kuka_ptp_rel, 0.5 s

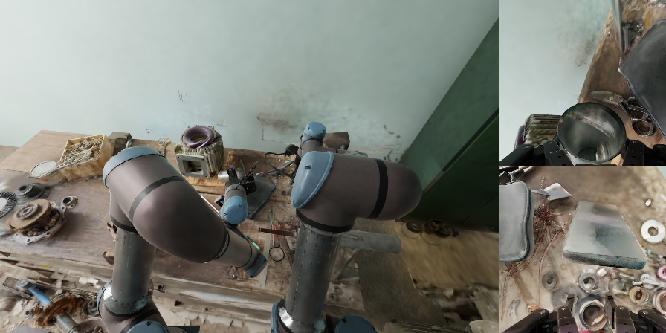R joints 77 -63 99 -129 -85 118, 643 -235 64, 6 7 -100, 77 -64 0, 41. L joints 42 -63 132 -208 -46 -133, 599 58 144, 88 6 -47, -44 -25 -86, 66. Camera -56 7 905, 68 -2 -73, -3 -100 0

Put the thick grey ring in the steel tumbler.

R: PTP_REL {A1 1.00, A2 4.27, A3 -0.50, A4 -3.39, A5 -0.25, A6 1.51}
R: GRIP(40.9)
L: GRIP(26.4)
